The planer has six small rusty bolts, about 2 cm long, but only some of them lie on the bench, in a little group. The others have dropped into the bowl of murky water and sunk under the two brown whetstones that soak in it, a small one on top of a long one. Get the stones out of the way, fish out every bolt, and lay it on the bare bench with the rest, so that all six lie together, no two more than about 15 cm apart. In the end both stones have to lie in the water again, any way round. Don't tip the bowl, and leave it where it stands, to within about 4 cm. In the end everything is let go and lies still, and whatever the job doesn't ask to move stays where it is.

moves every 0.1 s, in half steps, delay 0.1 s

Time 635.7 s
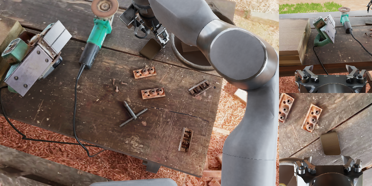C567 R513696392515598512439500579081e549603307 L379686294528560575594500465089e388649151

R508398505501524506500e478450479
R504434504502514504500e487468487
R504472502500506502500e495486493
R502494500
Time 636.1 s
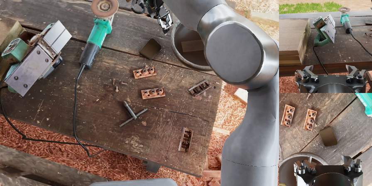C567 R514681393513599510448498586081e546596304 L379686294528560575594500465089e388649151

hold
hold
hold
R550522503500514504500e526504501
R662576508497544510500e580516501
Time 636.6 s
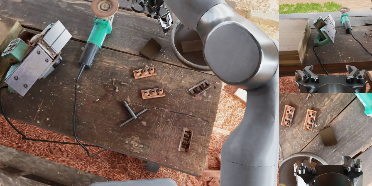C567 R516682393511599510451497587081e550597304 L379686294528560575594500465089e388649151

R764622499495570511500e623532495
R684588490493546505500e581526497
R609556480496526504500e547516495
R533522494500512504500e519504496
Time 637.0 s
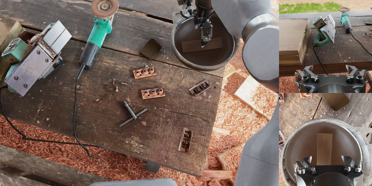C567 R552699393507600504482497598081e564600304 L379686294528560575594500465089e388649151

R535514492498508498500
R496502500
R494500501
R498498502
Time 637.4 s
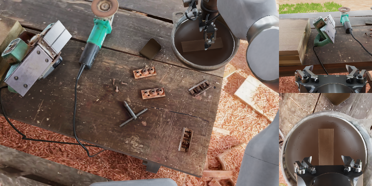C567 R558701392508600503486498599081e565600303 L379686294528560575594500465089e388649151

hold
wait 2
R498508500500500500484
R500516500500500500484
R500520498500500500488
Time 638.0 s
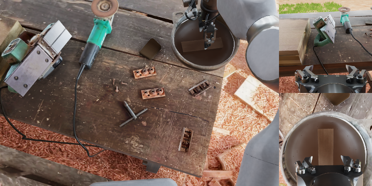C567 R557702392508600503486498599069e565601303 L379686294528560575594500465089e388649151

R500518498
R502516498
R502516498
R502512498
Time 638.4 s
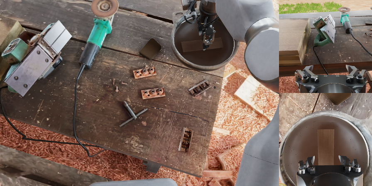C567 R557705392508600503486498599066e565602304 L379686294528560575594500465089e388649151

R502512498500502500500
R502512498
R502512498
R502512498
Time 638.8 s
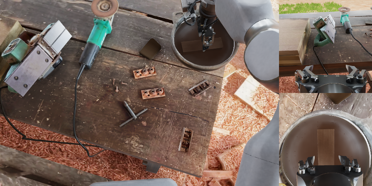C567 R557707392508600503487498599066e565603304 L379686294528560575594500465089e388649151

R502512498
R502512498
R502512498
R502512498
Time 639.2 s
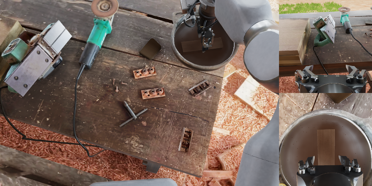C567 R557709392508600503486498599066e565604304 L379686294528560575594500465089e388649151

R502512498
R504512500
R504510498
R504506500500502500466
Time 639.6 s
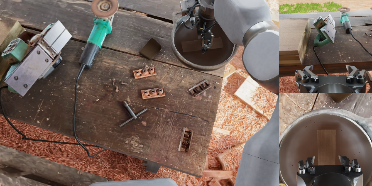C567 R558711392508600503487498599066e565605305 L379686294528560575594500465089e388649151

R502502500500502500466
R502500500500500500475
R502500500500500500487
R500500500500500500487
